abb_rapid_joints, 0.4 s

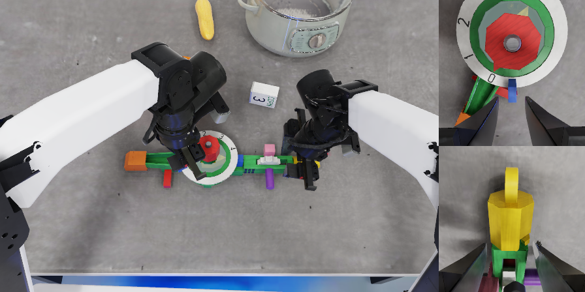R joints 20 106 72 -48 -15 109, 323 -137 29, -1 27 -96, -100 -2 0, 44. L joints -40 110 96 -73 -2 21, 293 71 104, 1 0 -100, -87 -50 -1, 25. Camera 4 -1 706, 46 0 -89, 3 -100 2
T_ROB_R: MoveAbsJ [20.2,106.2,71.8,-47.8,-14.7,109.2], vmax, fine, tool0;
T_ROB_R: g_MoveTo 43.8;
T_ROB_L: MoveAbsJ [-40.2,110.3,96.0,-73.0,-1.6,21.0], vmax, fine, tool0;
T_ROB_L: g_MoveTo 25.4;

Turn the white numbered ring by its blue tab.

T_ROB_R: MoveAbsJ [20.3,106.8,71.7,-47.3,-14.7,109.4], vmax, fine, tool0;
T_ROB_R: g_MoveTo 0.0;
T_ROB_L: MoveAbsJ [-40.2,110.3,95.9,-73.0,-1.6,21.0], vmax, fine, tool0;
T_ROB_L: g_MoveTo 25.2;
